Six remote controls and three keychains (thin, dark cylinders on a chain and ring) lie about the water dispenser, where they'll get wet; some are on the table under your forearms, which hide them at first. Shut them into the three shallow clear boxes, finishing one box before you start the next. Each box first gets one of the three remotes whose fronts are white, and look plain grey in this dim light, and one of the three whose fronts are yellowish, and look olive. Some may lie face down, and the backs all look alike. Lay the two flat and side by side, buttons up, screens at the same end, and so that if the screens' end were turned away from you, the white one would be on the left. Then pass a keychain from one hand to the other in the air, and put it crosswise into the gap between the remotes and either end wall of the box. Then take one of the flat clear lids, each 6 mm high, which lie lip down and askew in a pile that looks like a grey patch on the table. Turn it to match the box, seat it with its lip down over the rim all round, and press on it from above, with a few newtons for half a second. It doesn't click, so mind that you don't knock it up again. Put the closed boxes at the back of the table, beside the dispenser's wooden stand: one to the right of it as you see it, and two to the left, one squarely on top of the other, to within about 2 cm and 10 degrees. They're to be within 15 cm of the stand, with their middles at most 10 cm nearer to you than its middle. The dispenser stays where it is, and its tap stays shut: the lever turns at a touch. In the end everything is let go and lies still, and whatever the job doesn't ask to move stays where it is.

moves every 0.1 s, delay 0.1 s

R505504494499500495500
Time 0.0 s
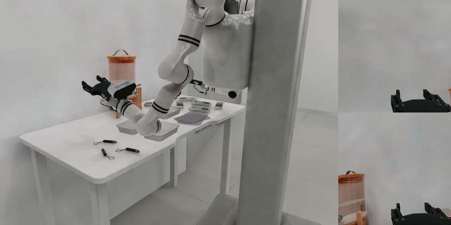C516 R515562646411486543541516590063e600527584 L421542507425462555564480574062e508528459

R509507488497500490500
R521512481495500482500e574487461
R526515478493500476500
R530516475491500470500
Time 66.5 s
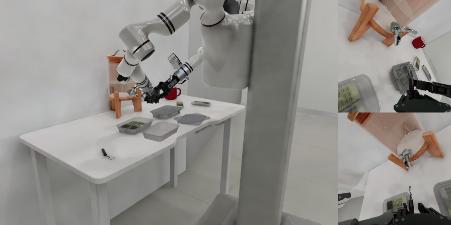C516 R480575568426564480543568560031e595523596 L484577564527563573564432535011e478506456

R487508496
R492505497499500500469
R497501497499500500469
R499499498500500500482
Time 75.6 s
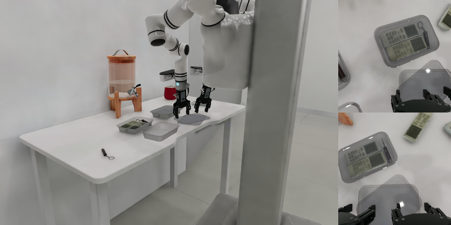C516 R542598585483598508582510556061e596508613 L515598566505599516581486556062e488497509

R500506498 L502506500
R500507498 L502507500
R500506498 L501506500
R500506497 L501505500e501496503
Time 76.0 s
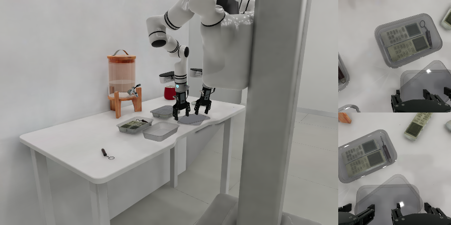C516 R542600585483598508582510556061e596509612 L515600566506599516581486556062e488498509

R500506497 L501506500e501496504
R500506497 L500504502
R500505498 L500503501
R500503498 L502502500
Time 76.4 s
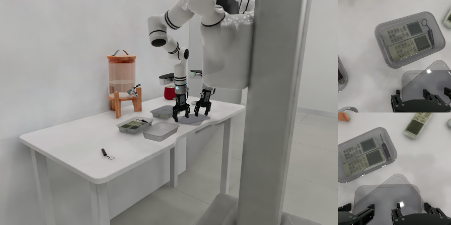C516 R542602585483598508582510556061e596510611 L515602566506599516581486557062e489497510

R500501498
R500500498
R500500498
R500500498
R500500498
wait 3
R497500498 L502500502
R495500497 L504500503
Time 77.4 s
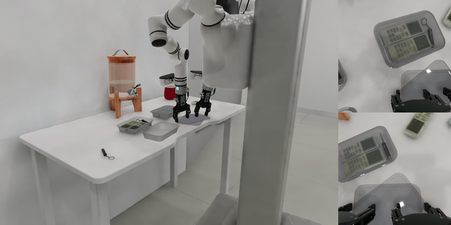C516 R542603584483598507582510556061e595511611 L516602566505599516581486556062e490498510

R494500497501500499500 L506499504
R495500498 L506499504
R495500498 L505499503
R495500498 L505499503
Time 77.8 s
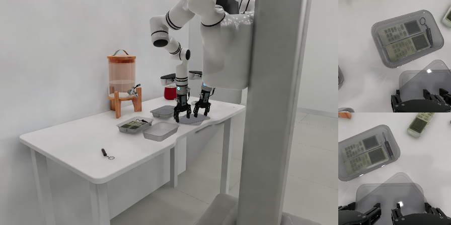C516 R541603583484598508582508557062e593511610 L517602567505599516582487556062e490497511

R495492498 L505491503
R496484498 L504483503
R493473499499499502500 L502472503
R491467499 L500466502e485474502
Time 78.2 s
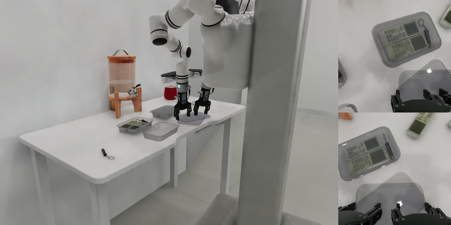C516 R541597582485599507582508557063e590511611 L517597566505599515581488557063e488494511

R475475494500496503500 L485475495502497500500e479478493
R460485487499493503500 L471485488502494500500
R450493481498492504500 L462494482501492500500
R447496480497492504500 L459497480500492500500
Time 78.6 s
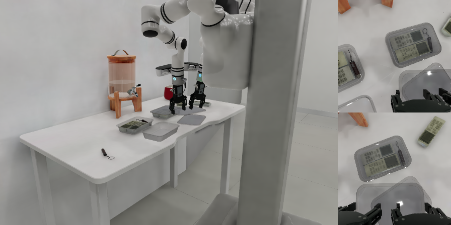C516 R529591579483598506577510563063e581509612 L507590561503599516577488562063e480488505

R448498479496492504500 L460499479500492500500
R447497480496492505500 L460499480501491500500
R448497479496492505500 L460500479501491500500
R447497478496492505500 L459500479500491500500
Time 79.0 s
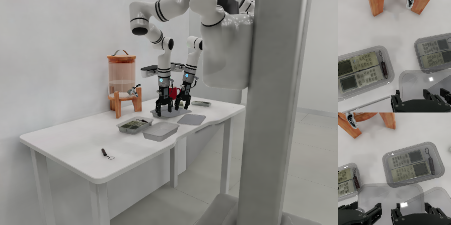C516 R510591572478598499569516571063e567508608 L489591551500599515569489571063e472486494

R448497478496492505500 L460500479500491500500
R448497478495493504500 L459499480500491500500
R448497478495493504500 L459499481500491500500
R448497478496493504500 L459499482501491500500e494501475
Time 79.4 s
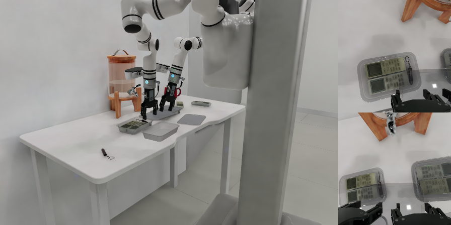C516 R490591565474596491559523578063e555505601 L472591541497599513561491579063e468485483

R449497477496492503500 L460499481501491500500e495501475
R448497476496492503500 L460500479500490500500
R456497479497495502500 L466499484501492500500
R465498482498496501500 L473499489501493499500
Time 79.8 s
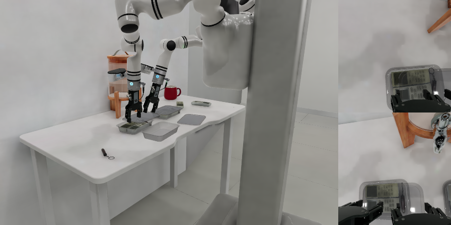C516 R471591558473595485549527583063e543502591 L456592532495599512552492585063e466485476

R481498488 L487499496501496499500
R493498493 L497498502
R498498496 L502498504
R497498496 L502498505
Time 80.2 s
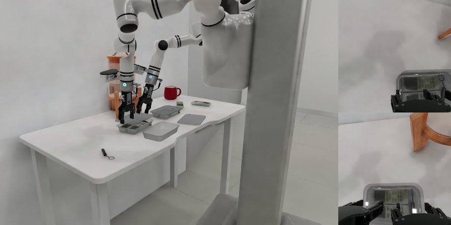C516 R467591556473595484547528584063e539499584 L452592530495599512549492587063e466485474

R497498496 L502498505
R497498496 L502498505
R498498496 L502498504
R498498496 L502498504
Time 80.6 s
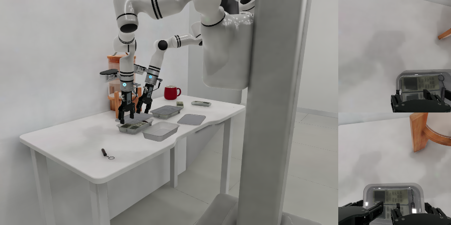C516 R466591556473595484547528584063e539499584 L452592530495599512549492587063e466485474

R498498496 L502498504
R498498496 L502499504
R498498496 L502499504
R500503495 L503503502
R501507493 L505507500
R502508492 L506509500
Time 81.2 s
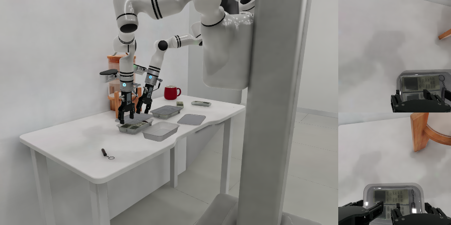C516 R467592555473595484547528584063e539500584 L452593529495599512548492587063e466485473

R502507493 L506508501
R500506495 L505506503
R499505497 L503504504
R499504497e498496500 L503504505
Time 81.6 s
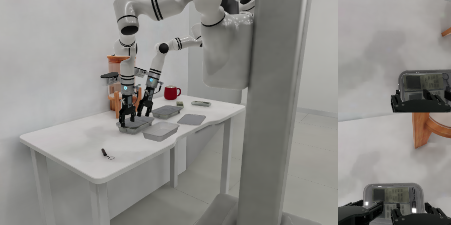C516 R468595554473595484547528584063e539501583 L453596528495599512548492587063e466487473

R499503497e497495500 L503505504
R496500499 L503504504
R496501499 L503504505
R499501500 L501502502
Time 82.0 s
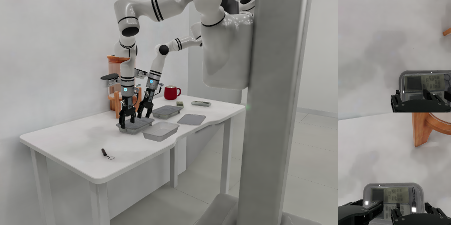C516 R467596554473595484547528584063e539500583 L453597529495599512548492587063e467488473

R501500501 L500501499
R502500504 L499500497
R502500507 L498500496
R502504506 L498500497
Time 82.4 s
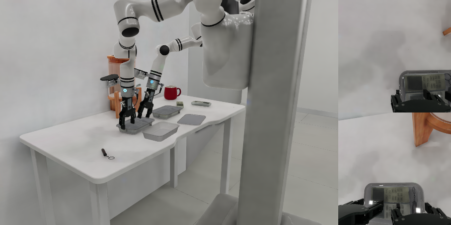C516 R468596554472594482546529584063e539501584 L453597528496599514549490587063e467488472

R501508506 L498500497
R501509505e497497498 L498500498
R502508502e497496498 L498500498
R499503504 L498500498
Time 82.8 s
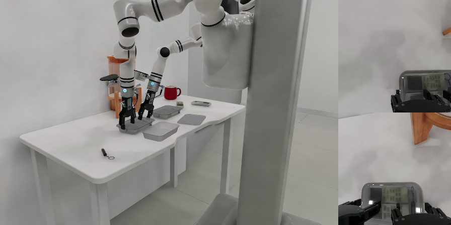C516 R468599554472594482547530583063e539501584 L453597528496599514549490587063e467488472

R500501506 L498500497
R501500504 L498500498
R501500504 L499500498
R500501505
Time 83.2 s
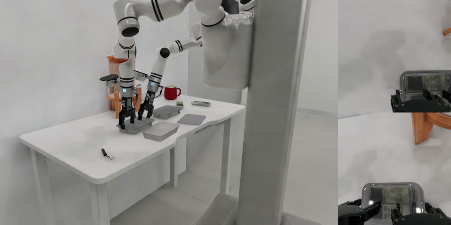C516 R468599554472594482546530583063e539500583 L453597528496599514549490587063e467488472

R501501506
R501501503
hold
hold
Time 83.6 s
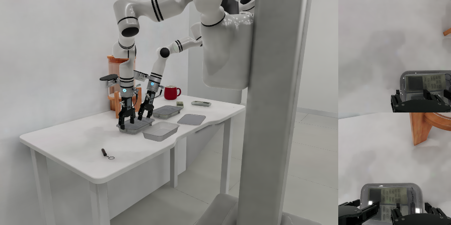C516 R468599555472595483547529584063e539500583 L453597528496599514549490587063e467488472

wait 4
L500501500
R500501500
R500502500 L500502500
L500502500
R500500500 L500500500
L500500500
